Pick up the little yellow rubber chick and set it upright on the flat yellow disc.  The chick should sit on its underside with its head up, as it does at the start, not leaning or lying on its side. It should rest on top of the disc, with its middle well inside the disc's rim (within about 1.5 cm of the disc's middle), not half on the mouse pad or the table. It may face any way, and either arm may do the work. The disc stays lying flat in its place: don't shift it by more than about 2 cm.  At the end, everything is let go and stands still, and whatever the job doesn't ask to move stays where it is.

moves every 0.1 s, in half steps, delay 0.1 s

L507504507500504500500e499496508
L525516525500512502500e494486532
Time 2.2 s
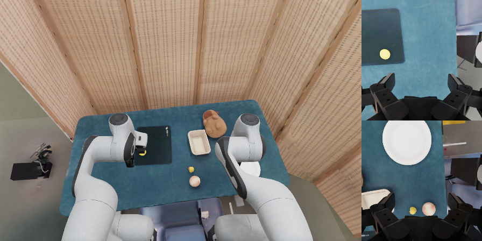C556 R568746355502600499500499400085e568660237 L442744354499600498498498400085e443660237

L558536554500526504500e491470569
L601564581499544508500e491456618
L645596601497558510500e499446667
L687628604495570509500e515448707
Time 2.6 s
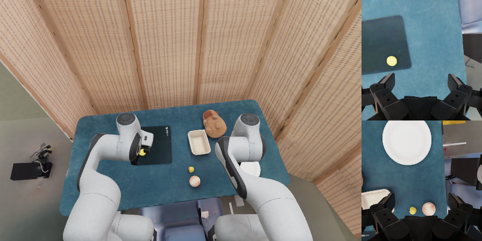C556 R568746355502600499500499400085e568660237 L451748360497600502486502401085e442658243

L718654592493578507500e537460734
L661622564491558505500e538476684
L670632543492558503500e554494682
L678636524494562501500e567512672
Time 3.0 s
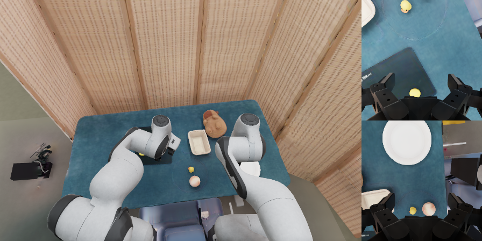C556 R568746355502600499500499400085e568660237 L480766371496600502454500411085e445652268

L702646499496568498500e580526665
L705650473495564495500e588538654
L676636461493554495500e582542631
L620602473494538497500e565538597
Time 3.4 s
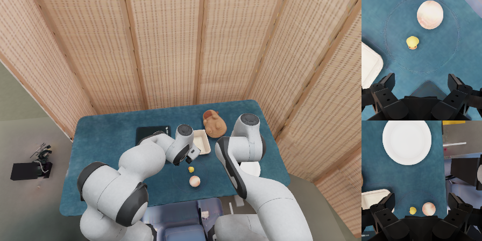C556 R568746355502600499500499400085e568660237 L509785369499600501429500429085e454654288

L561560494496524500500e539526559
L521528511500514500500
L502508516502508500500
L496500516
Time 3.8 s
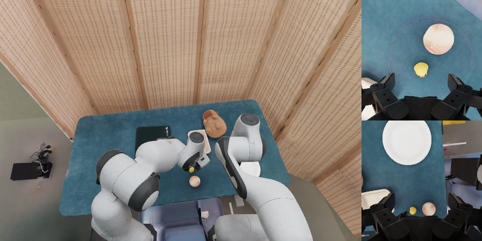C556 R568746355502600499500499400085e568660237 L521795365500600498422499438085e461658298

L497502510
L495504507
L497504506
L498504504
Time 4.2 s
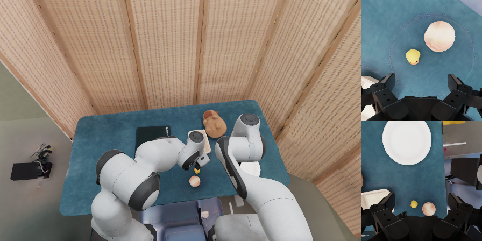C556 R568746355502600499500499400085e568660237 L520795366500600499421500439085e461658298

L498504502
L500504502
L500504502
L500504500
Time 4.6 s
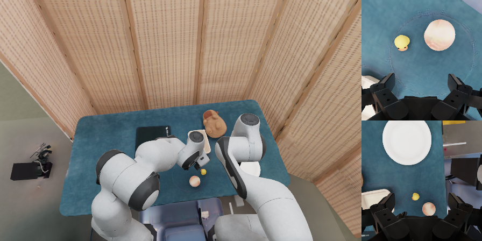C556 R568746355502600499500499400085e568660237 L520795366500600500420500440085e461658298

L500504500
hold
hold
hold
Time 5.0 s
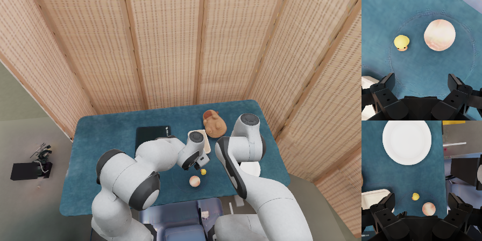C556 R568746355502600499500499400085e568660237 L520796366500600500420500440085e461658299

hold
hold
L520498504492514499481
L537498507486526496481
L553498509480536496481
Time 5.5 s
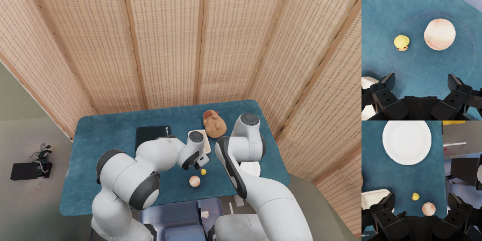C556 R568746355502600499500499400085e568660237 L521796367500600499418500443078e461659300

L566502506475540493495
L572508501471540492500
L575512499471540492500
L571522493469540492500
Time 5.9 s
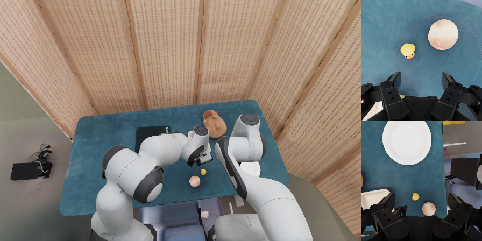C556 R568746355502600499500499400085e568660237 L528796369500600491407497463066e464662305

L568530488469542490500
L557542481469542490500
L545548475469540490500
L532552470469540490500
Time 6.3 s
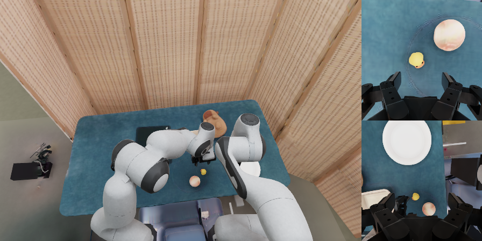C556 R568746355502600499500499400085e568660237 L535801369499598480401496486066e468668314

L524548469469538490500
L518532472475528493500
L515524476483516494500
L515518476488506497500
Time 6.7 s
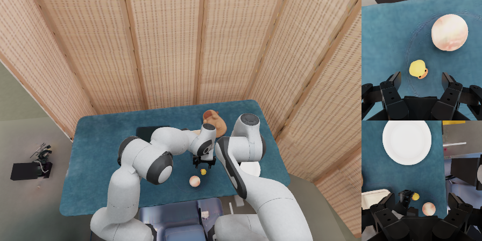C556 R568746355502600499500499400085e568660237 L537809367497595470400498504066e470674322

L513514475490502497500
L513512475492500497500
L512506481494500497500
L512506483
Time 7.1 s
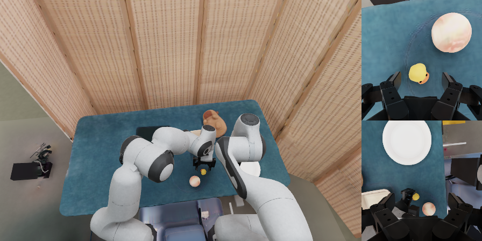C556 R568746355502600499500499400085e568660237 L537813365496594467400499507066e471677324

L512508483
L512512481
L513514479
L512510481
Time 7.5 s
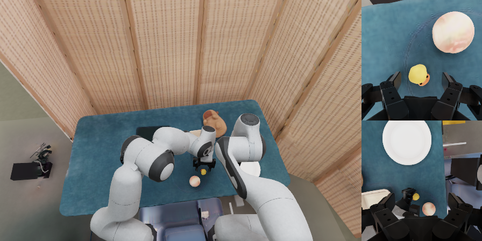C556 R568746355502600499500499400085e568660237 L537814364497594467400499507066e471677325

L510504483
L510500485
L510496485
L510496485
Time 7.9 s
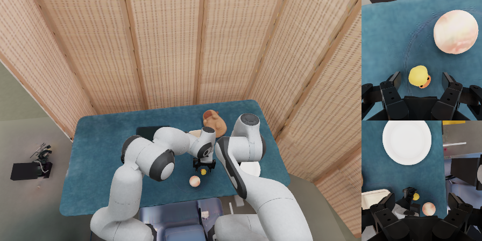C556 R568746355502600499500499400085e568660237 L537816364497594466400499507066e471678325

L510496485
L508496487
L505496489
L503496490
L501498492
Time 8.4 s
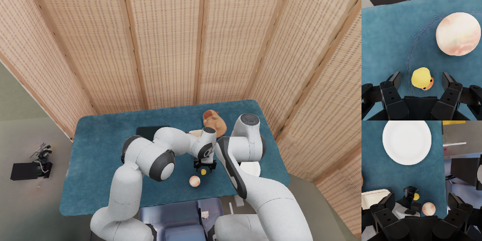C556 R568746355502600499500499400085e568660237 L538816363497594466400500507066e472678325

L499498496
L498498498
L498496500
L498496502
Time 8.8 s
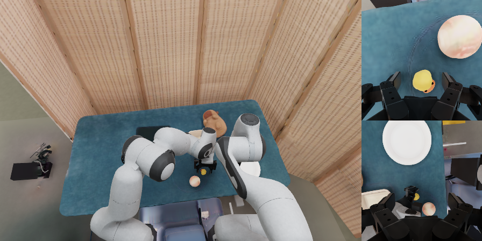C556 R568746355502600499500499400085e568660237 L539816362498594465400500507066e472678325

L496496501
L496496501
L496496501
L498496502
L498496500
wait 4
